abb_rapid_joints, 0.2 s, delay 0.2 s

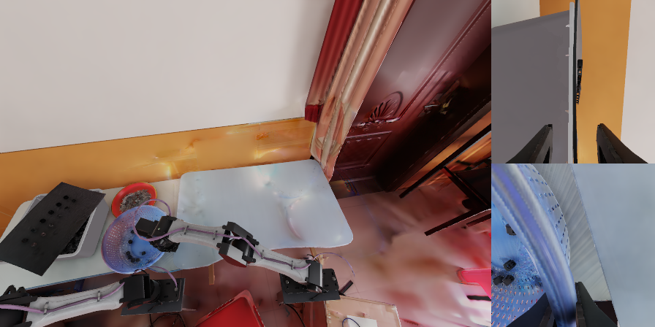R joints 73 159 147 -62 0 90, 167 274 84, 8 28 -96, -27 -92 -29, 10. L joints 108 139 62 66 84 -80, 25 746 143, 91 41 -2, 1 2 100, 31. Camera -91 -40 944, 62 -4 -79, -6 -100 0
T_ROB_R: MoveAbsJ [73.4,158.5,147.0,-61.5,-0.2,89.7], vmax, fine, tool0;
T_ROB_R: g_MoveTo 10.0;
T_ROB_L: MoveAbsJ [108.0,138.6,62.2,65.8,84.2,-80.4], vmax, fine, tool0;
T_ROB_L: g_MoveTo 31.0;

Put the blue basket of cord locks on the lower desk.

T_ROB_R: MoveAbsJ [73.5,156.0,144.5,-62.1,0.0,89.8], vmax, fine, tool0;
T_ROB_R: g_MoveTo 36.4;
T_ROB_L: g_MoveTo 31.9;
